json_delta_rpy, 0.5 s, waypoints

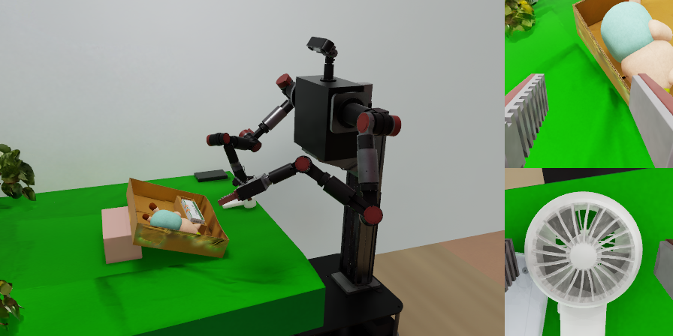R 298 -159 62, -33 6 -94, 16 99 1, 70. L 552 317 272, 83 -32 -45, -46 -86 -23, 42. Camera 946 1677 905, -32 -88 -34, -94 34 0

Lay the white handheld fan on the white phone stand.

{"right": {"position": {"x": -6.9, "y": 0.5, "z": -16.1}, "rotation": {"roll": -0.1, "pitch": 0.2, "yaw": -0.1}, "grip": 0.75}, "left": {"position": {"x": 0.0, "y": 0.2, "z": 0.1}}}
